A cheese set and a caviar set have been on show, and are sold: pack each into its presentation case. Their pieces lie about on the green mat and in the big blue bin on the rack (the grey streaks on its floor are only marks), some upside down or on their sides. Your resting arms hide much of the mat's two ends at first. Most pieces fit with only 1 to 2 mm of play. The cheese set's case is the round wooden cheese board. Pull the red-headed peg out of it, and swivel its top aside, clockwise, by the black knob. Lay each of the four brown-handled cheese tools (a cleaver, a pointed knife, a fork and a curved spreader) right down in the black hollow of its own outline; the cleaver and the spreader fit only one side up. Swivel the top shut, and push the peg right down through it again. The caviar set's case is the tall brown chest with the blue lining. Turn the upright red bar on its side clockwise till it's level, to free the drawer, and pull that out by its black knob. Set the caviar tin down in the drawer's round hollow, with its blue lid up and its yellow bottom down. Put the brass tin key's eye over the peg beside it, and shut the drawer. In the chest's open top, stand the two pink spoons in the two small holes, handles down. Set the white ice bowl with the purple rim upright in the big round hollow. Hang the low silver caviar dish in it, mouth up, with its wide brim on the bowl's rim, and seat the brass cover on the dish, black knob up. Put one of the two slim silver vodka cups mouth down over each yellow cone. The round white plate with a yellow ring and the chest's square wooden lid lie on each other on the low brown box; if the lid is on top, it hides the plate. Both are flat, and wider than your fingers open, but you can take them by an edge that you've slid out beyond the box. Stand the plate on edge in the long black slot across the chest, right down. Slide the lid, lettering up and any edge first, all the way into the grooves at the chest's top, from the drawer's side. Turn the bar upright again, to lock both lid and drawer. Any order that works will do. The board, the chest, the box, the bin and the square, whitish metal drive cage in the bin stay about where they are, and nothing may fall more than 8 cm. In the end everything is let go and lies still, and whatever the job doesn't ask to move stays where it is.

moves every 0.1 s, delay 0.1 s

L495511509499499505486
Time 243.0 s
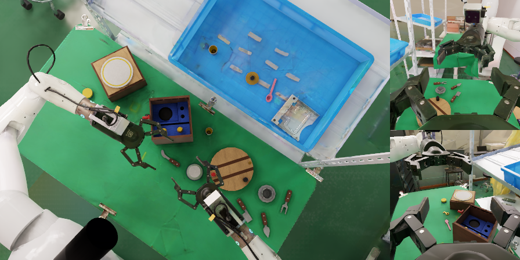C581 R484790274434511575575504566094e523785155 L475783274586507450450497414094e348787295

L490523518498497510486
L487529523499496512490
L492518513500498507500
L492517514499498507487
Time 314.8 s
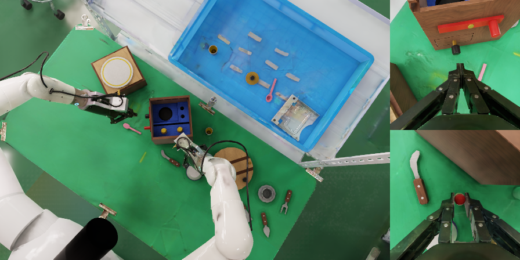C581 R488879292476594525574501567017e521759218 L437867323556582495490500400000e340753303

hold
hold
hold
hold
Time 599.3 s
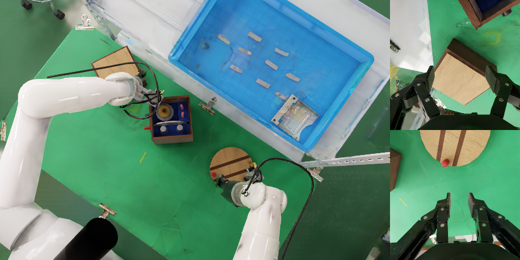C581 R518841254480598508553517417029e526724201 L439847349492595531447523418080e397735308

L481505519503508508500
L477506524504511510500
L481505520504508508500
L482505519503508508500
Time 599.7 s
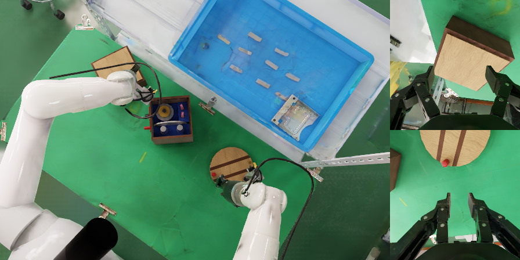C581 R518841254480598508553517417029e526724201 L430850357485591538434519427080e398737308

L479506523503511510500
L482505518503508508500
L484504517503508508500
L484505519502509509500
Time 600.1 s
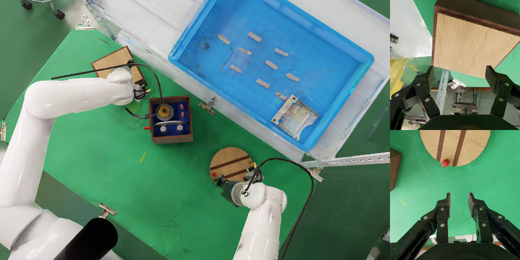C581 R518841254480598508553517417029e526724201 L423851364479588543423513437080e398739308

L483505518502508508500
L491503511501504504500
L492503509501504504500
L491502510501504504500
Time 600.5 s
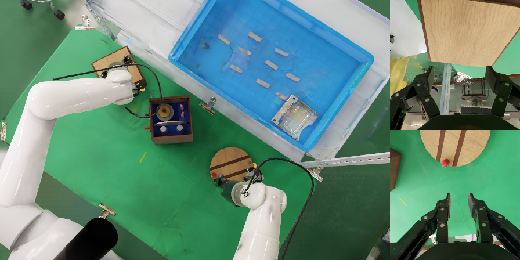C581 R518841254480598508553517417029e526724201 L417853370475585547417506445080e399742308

L492503508501504504500
L493502508501503503500
L493502507501503503500
L494501507501503503500
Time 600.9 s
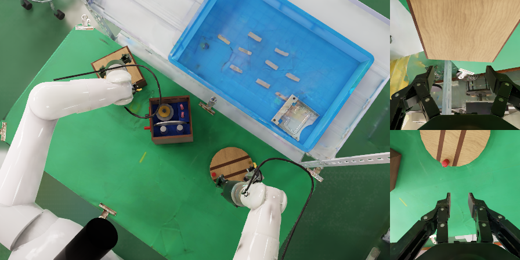C581 R518841254480598508553517417029e526724201 L414854373474583550413502450080e399743308

L494502506500503503500
L494502506500502502500
L495501505501502502500
L496501503
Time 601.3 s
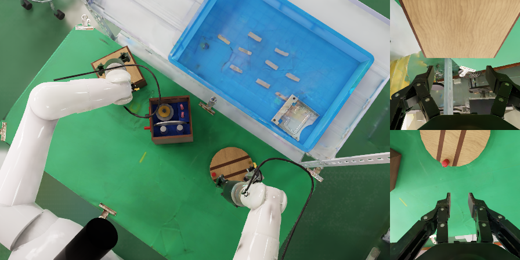C581 R518841254480598508553517417029e526724201 L412854375473581551412499453080e399744308

hold
hold
hold
L493508512
L487515523
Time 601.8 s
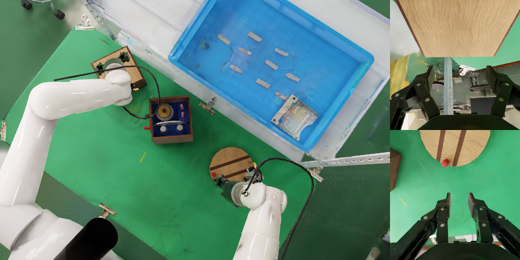C581 R518841254480598508553517417029e526724201 L412855376472581552411499454080e398745308

L483518528
L489512518
L491515515
L491520519499499499500
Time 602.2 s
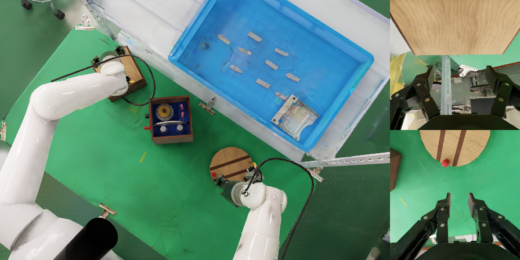C581 R518841254480598508553517417029e526724201 L406861385472581552411499454080e397751309

L494520512
L502516503
L505510499
L503503499
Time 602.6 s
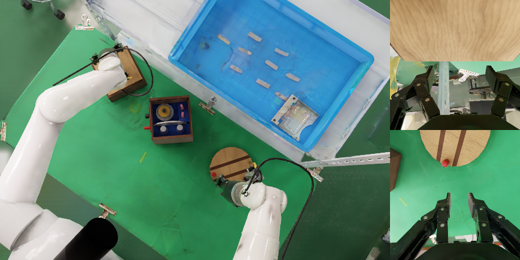C581 R518841254480598508553517417029e526724201 L403868390472581551412499453080e398757308

L507500496500504500500
L511500493500507500500
L509499493500509500500
L509500492500509500500e481496505
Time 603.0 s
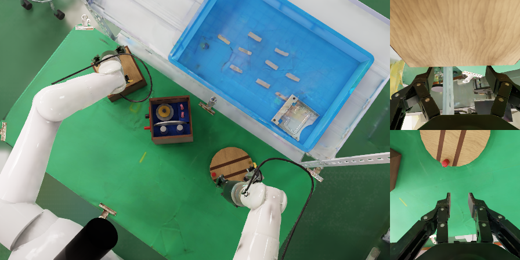C581 R518841254480598508553517417029e526724201 L406868388475581553409499459080e396755309

L509501491500508500500e483499504
L510502489500508500500
L510502489499508500500
L510501490499508500500
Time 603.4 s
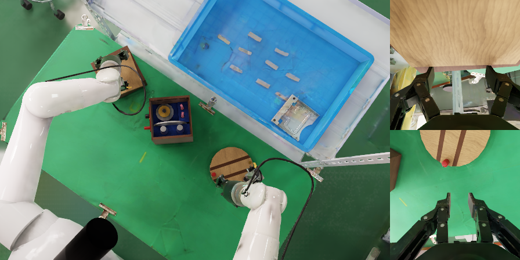C581 R518841254480598508553517417029e526724201 L409868385481581556405499470080e390754310

L509500492500508500500
L508500493500507500500
L506501494500505500500
L506501494500505499500
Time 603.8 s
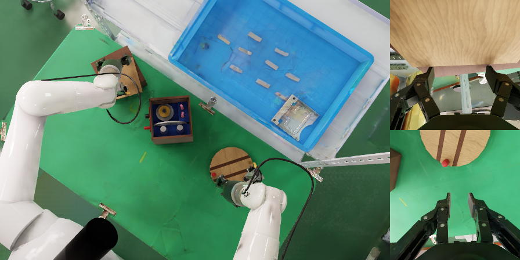C581 R518841254480598508553517417029e526724201 L412868382487581557402499479080e386752311

L507501494499505500500
L506501494499505500500
L505501494500504500500
L502501497
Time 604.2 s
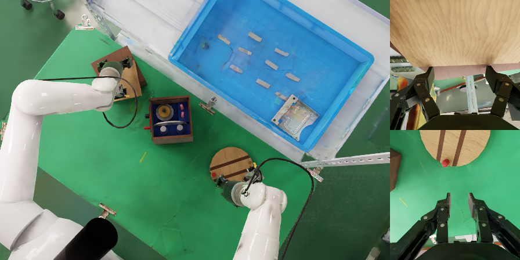C581 R518841254480598508553517417029e526724201 L415868380491581558401499486080e384752311

hold
hold
hold
L500481499498499498500
L500461498497498496500
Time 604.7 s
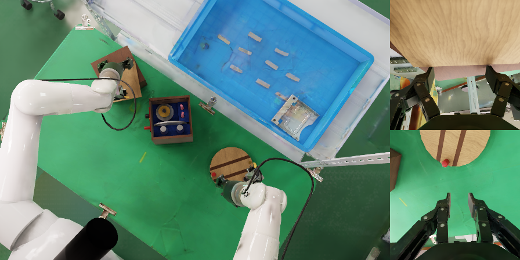C581 R518841254480598508553517417029e526724201 L415867380492581557401499487080e383750312

L501466496494494491500
L500486490491493488500
L499496488490492486493
L501496488490492485493
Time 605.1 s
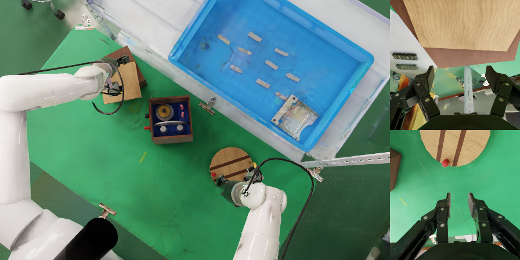C581 R518841254480598508553517417029e526724201 L415858376498587549402509480079e373743312

L502497488491493484489
L502496489491493484492
L501497488491493484489
L502496489492493483493
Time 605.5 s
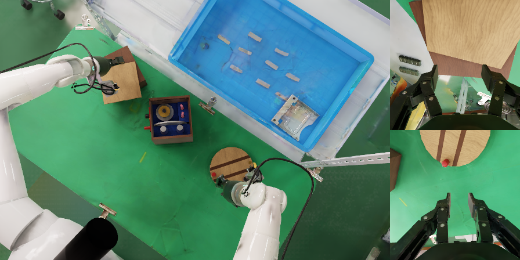C581 R518841254480598508553517417029e526724201 L416857370514592537409526469067e358743309

L500498488492494483490
L501497489493493483493
L501496489493493483490
L501496489494494483493
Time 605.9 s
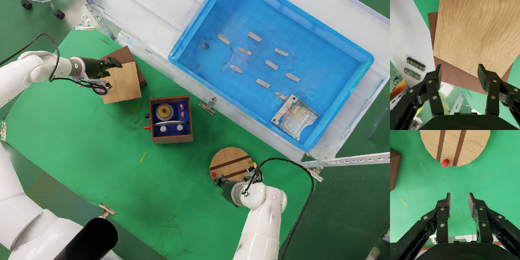C581 R518841254480598508553517417029e526724201 L416857365533590529420543458056e343747304

L500496490494493483490
L500497490495493483493
L500496490495493482490
L499496490495492482493
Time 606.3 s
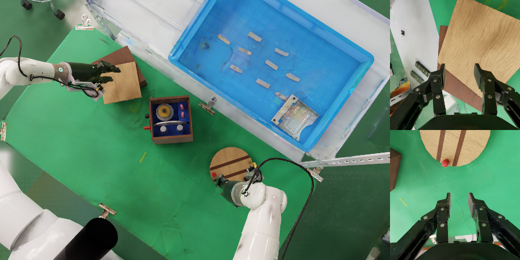C581 R518841254480598508553517417029e526724201 L417856359552582525435557450045e331752297

L499496491496491482490
L499496491497491483493
L499496491496491483490
L500495490496491482493
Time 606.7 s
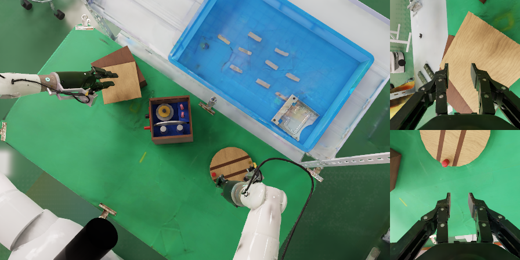C581 R518841254480598508553517417029e526724201 L418855354568568528456568442034e323756290

L499497496481479483500
L499498500464470483500
L501497502462470485500
L501499501462471486500
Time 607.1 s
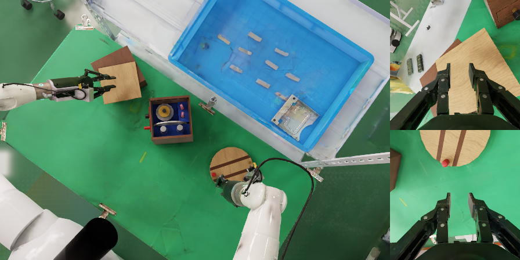C581 R518841254480598508553517417029e526724201 L418854353574560530496549413029e320757287

L501498500462471485500
L500499501463471485500
L502499500462471485500
L502498501462471485500
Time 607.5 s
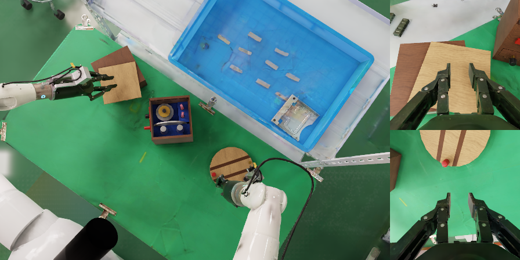C581 R518841254480598508553517417029e526724201 L418853353574560528543490410029e321756288

L502498500462471485500
L502499500462471485500
L502499500462471485500
L503498500462472485500
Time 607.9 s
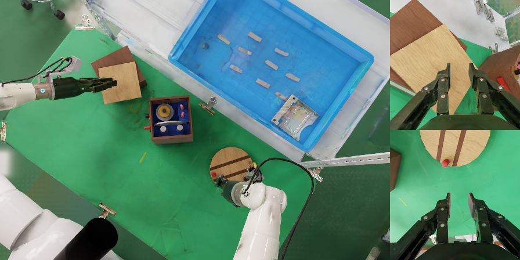C581 R518841254480598508553517417029e526724201 L418852355576559527565436459029e321756289

L503498500462472485500
L503498500462471485500
L502499499462471485500
L502499499462472486500
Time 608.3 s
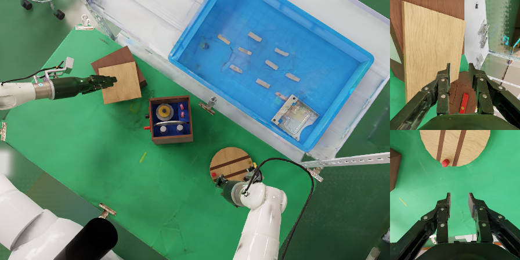C581 R518841254480598508553517417029e526724201 L417852356577558527550419531029e322755289

L503499500461471485500
L503498500462471485500e500502499
L500498494474480487500e496505496
L496498490487489488500
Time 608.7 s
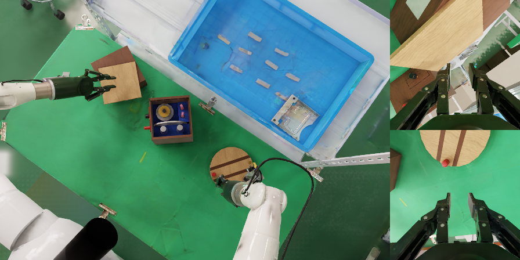C581 R518841254480598508553517417029e526724201 L417853355578556528509445583029e323755290

L494499488488489488500
L495498489487489487500
L497496487488490487500
L496498488488490487500
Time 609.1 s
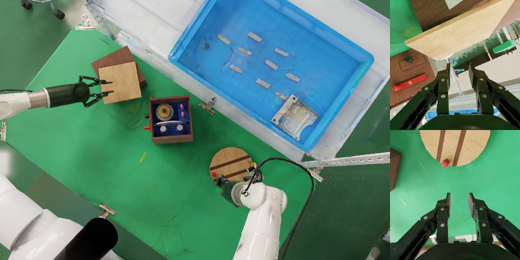C581 R518841254480598508553517417029e526724201 L414854350582547532487461591029e321758288

L497497487488490487500
L496499487488490487500
L496499486488490487500
L496499486488490487500
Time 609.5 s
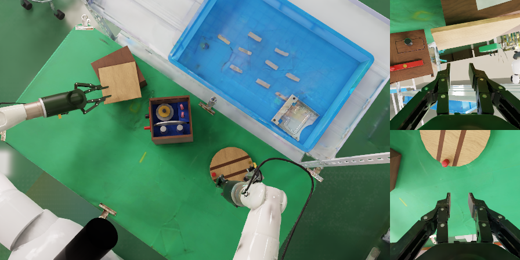C581 R518841254480598508553517417029e526724201 L412853345585538537468481593029e321763287

L496499487488490487500
L496499487488490487500
L496499487489490486500
L496499487489491486500
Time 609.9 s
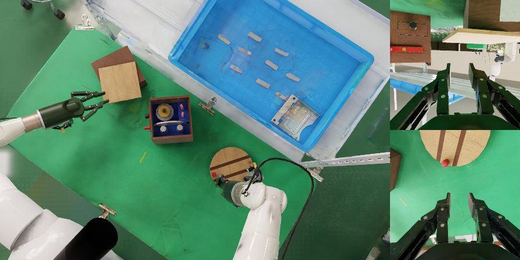C581 R518841254480598508553517417029e526724201 L410854340585529544453504588029e322770285

L497499487489491486500
L497498489489490486500
L498498489489490486500
L498498490489491486500
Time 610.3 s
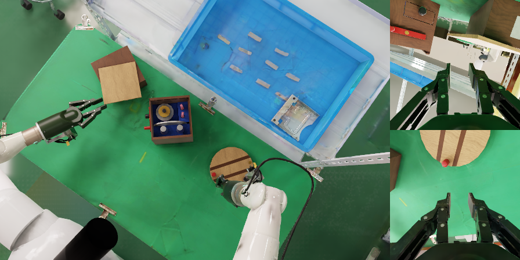C581 R518841254480598508553517417029e526724201 L408854334583520551445528579029e323780280

L498499491490491486500e498523478
L499499491490490486500e498523475
L499500490489490486500
L500499492489490485500
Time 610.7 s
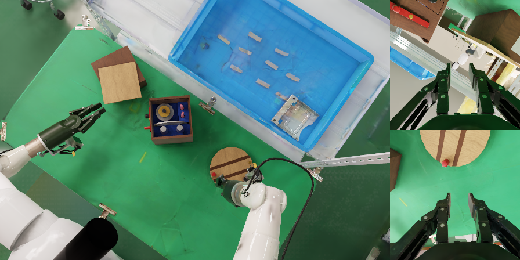C581 R518841254480598508553517417029e526724201 L407854330579513560443550565029e323789272

L500499493490491485500
L500499493491491485500e502521472
L501499494491490485500e502520470
L502502494490491485500
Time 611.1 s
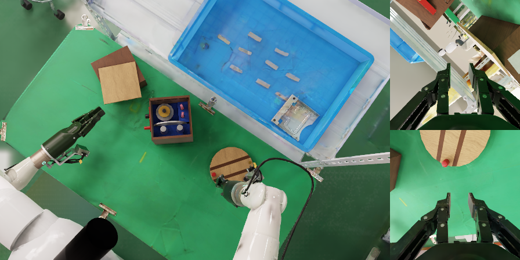C581 R518841254480598508553517417029e526724201 L407854326572506569448571548029e325797263

L503502495490491485500
L502500498491491485500
L503501499491491484500e510518471
L503502501492491485500e510517469
